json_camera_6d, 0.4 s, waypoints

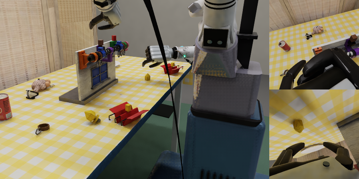R 62 -119 1177, -57 53 62, -76 -5 -65, 41, tips -7 69 134, -6 131 141, -14 89 85, -32 88 81, -51 93 79. L -134 -212 801, -67 48 56, 58 -14 80, 32, tips 13 68 134, 15 123 140, 20 86 84, 37 87 77, 55 94 72. Camera 391, 0 -93 -35
{"right": {"position": [0.062, -0.119, 1.177], "rotation": [0.315, 0.847, -0.427, -0.755, -0.049, -0.654], "gripper": 0.041, "thumb": [-0.007, 0.069, 0.134], "index": [-0.006, 0.131, 0.141], "middle": [-0.014, 0.089, 0.085], "ring": [-0.032, 0.088, 0.081], "little": [-0.051, 0.093, 0.079]}, "left": {"position": [-0.134, -0.212, 0.801], "rotation": [-0.462, -0.868, 0.185, 0.579, -0.136, 0.804], "gripper": 0.032, "thumb": [0.013, 0.068, 0.134], "index": [0.015, 0.123, 0.140], "middle": [0.020, 0.086, 0.084], "ring": [0.037, 0.087, 0.077], "little": [0.055, 0.094, 0.072]}}

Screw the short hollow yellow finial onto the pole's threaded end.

{"right": {"position": [0.088, -0.080, 1.195], "rotation": [0.456, 0.889, 0.032, -0.656, 0.361, -0.663], "gripper": 0.041, "thumb": [-0.007, 0.069, 0.134], "index": [-0.006, 0.130, 0.141], "middle": [-0.014, 0.089, 0.085], "ring": [-0.032, 0.088, 0.081], "little": [-0.051, 0.093, 0.079]}, "left": {"position": [-0.134, -0.212, 0.801], "rotation": [-0.460, -0.868, 0.186, 0.579, -0.135, 0.804], "gripper": 0.036, "thumb": [0.013, 0.069, 0.134], "index": [0.015, 0.122, 0.140], "middle": [0.020, 0.086, 0.084], "ring": [0.037, 0.087, 0.077], "little": [0.056, 0.094, 0.073]}}
